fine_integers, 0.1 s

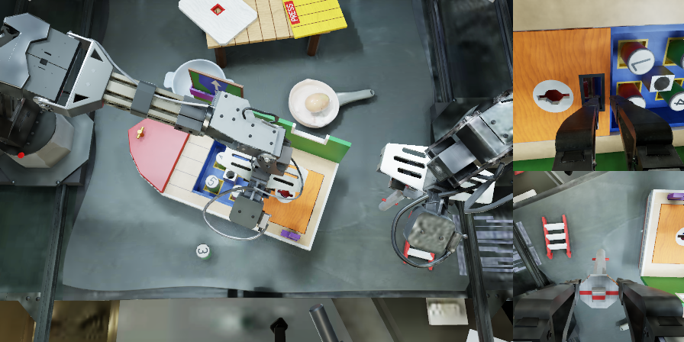R -154 -231 218, -1 0 -100, 33 94 -1, 38. L -96 2 69, 1 5 -100, 33 94 5, 7. Camera -313 20 825, 30 -1 -95, 0 -100 1
-15369,-23122,21838,-5200,-30859,102,3770,-9556,174,6899,-5212,-30952,-861,721

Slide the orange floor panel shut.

-15348,-23130,21832,-5202,-30854,89,2670,-9542,-1921,7522,-4814,-31030,-144,0
